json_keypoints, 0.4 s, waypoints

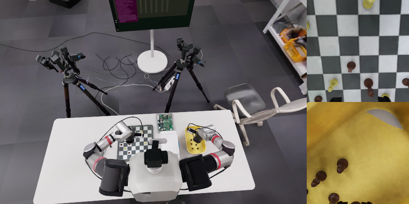R 298 -399 64, 5 7 -100, 80 -60 0, 11. L 314 178 129, -1 -11 -99, -100 0 1, 30. Camera -90 7 1497, 48 -2 -88, -6 -100 -1
{"right": {"points": [292.2, -407.6, 183.6, 285.9, -390.1, 64.0, 310.6, -408.7, 64.0]}, "left": {"points": [314.4, 192.0, 248.2, 288.5, 178.3, 129.2, 338.9, 178.2, 128.9]}}

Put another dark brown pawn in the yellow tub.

{"right": {"points": [292.9, -408.0, 155.8, 279.2, -384.5, 36.3, 318.8, -414.6, 36.2]}, "left": {"points": [324.2, 175.0, 223.5, 299.2, 176.3, 103.5, 348.9, 174.3, 103.4]}}
